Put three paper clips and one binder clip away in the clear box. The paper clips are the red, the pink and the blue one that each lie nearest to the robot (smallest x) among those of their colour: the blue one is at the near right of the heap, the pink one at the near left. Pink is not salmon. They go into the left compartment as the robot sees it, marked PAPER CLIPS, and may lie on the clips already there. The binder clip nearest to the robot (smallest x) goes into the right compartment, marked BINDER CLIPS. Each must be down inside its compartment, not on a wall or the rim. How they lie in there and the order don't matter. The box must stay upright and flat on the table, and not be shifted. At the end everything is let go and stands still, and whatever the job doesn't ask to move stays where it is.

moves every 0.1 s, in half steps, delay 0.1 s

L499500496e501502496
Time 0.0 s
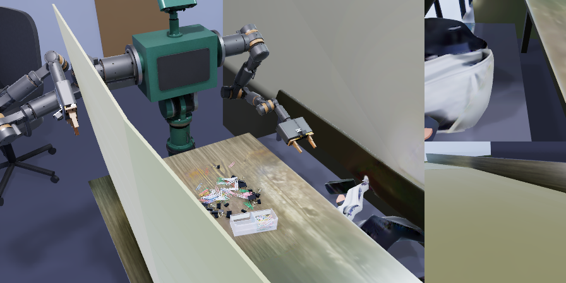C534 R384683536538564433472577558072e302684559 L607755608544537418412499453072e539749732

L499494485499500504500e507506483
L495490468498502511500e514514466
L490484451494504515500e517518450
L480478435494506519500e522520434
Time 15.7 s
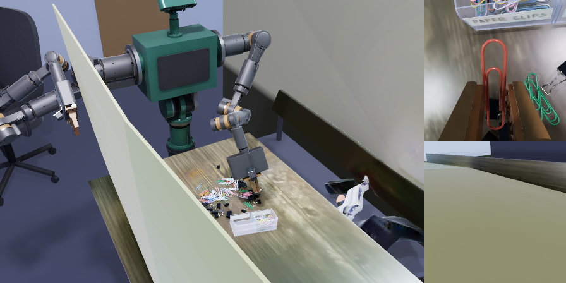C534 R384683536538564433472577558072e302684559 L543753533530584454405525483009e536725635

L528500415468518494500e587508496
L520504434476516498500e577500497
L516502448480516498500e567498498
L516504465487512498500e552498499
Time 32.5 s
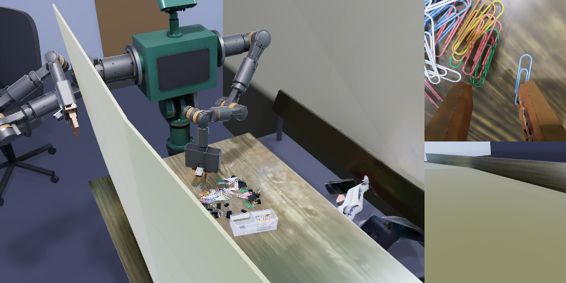C534 R384683536538564433472577558072e302684559 L487762568499600498407500537020e526718630

L490500520504506499500e495504504
hold
hold
hold
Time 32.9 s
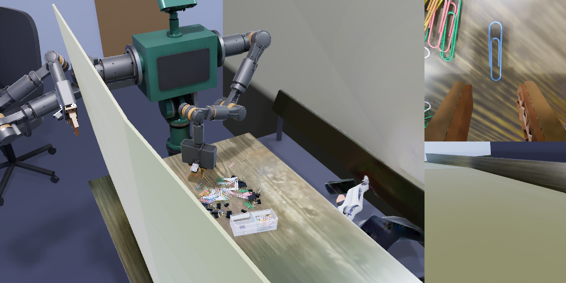C534 R384683536538564433472577558072e302684559 L486762571500600500408500539020e526720632

hold
L500526500e502508506
L498576501500502500500e508524516
L499584503500504500500e510526518
L501542504e505514509
L503510503
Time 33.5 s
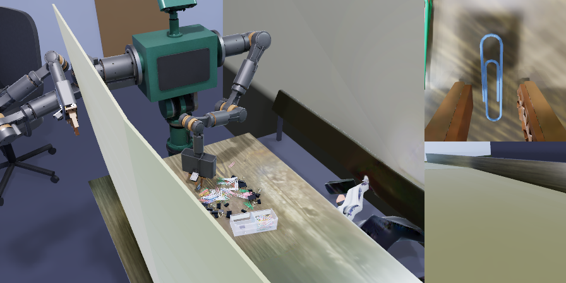C534 R384683536538564433472577558072e302684559 L486775571499600501409499541020e527722634

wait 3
L500502500e500500500
L500512500e501502502
L500514500e501502502
L500506500e501502502
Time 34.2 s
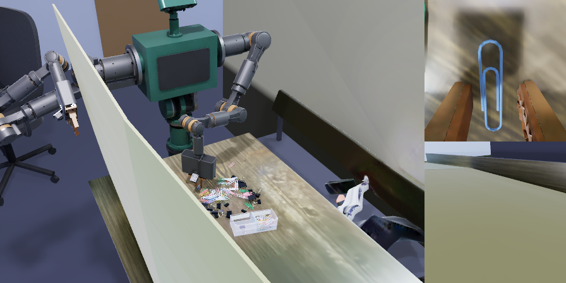C534 R384683536538564433472577558072e302684559 L485776571499600500409499541020e527723634

hold
hold
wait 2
L500502500500500500489
L500500500500500500489
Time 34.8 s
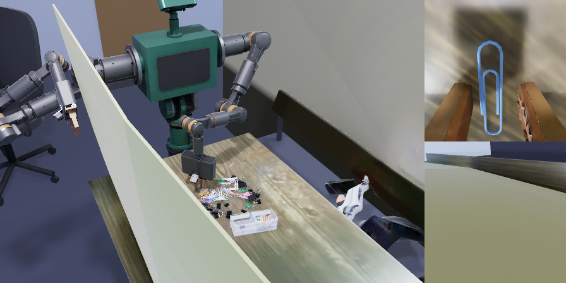C534 R384683536538564433472577558072e302684559 L485776571499600500409499541013e527723634

hold
hold
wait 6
L500468500e497492492
L500410500e493474479
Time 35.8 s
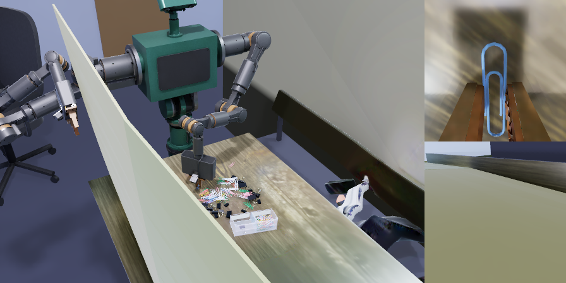C534 R384683536538564433472577558072e302684559 L486774572500600501409500541009e526722634

L499400498e490468478
L497448497e494482487
L499488498
hold
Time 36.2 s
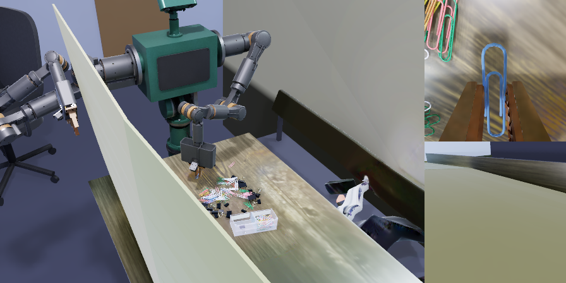C534 R384683536538564433472577558072e302684559 L485761571499600499409499542009e526719631

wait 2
L508504487496496501500e506500498
L532512451489484504500e522504497
L570516409479470505500e542504492
L608512375468460506500e560506490
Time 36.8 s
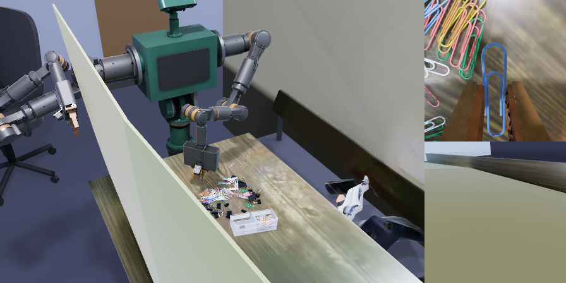C534 R384683536538564433472577558072e302684559 L492763560497599490405500531009e531719630

L643500355462454506500e573504490
L670480348456452506500e577500491
L685464360454454503500e578500495
L680452382458460501500e572494495
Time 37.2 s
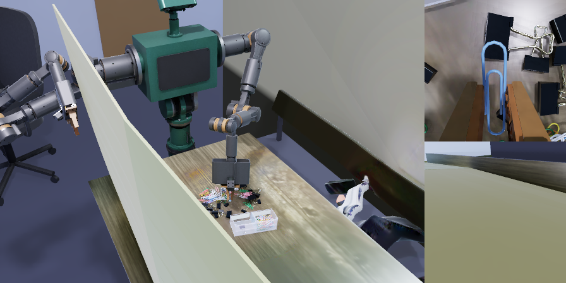C534 R384683536538564433472577558072e302684559 L527760528501591458400499495009e545720629

L647452417466472501500e556494498
L590468455480484498500e531494498
L535486484493494498500e512496498
L506498498
